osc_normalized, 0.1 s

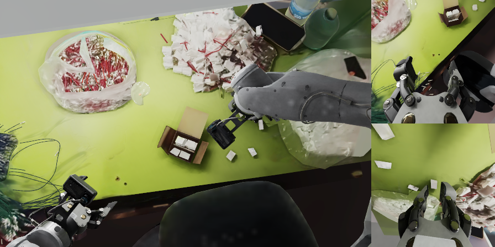R 389 -161 21, 0 0 -100, 86 50 0, 28. L 244 235 100, 52 -56 -64, -74 -68 0, 82. Camera 187 32 1277, 15 -3 -99, -19 -98 0

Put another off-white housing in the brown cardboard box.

[-0.008, 0.002, -0.009, 0.004, 0.012, -0.006, 1.00, 0.000, 0.000, 0.000, 0.000, 0.000, 0.000, -0.36]
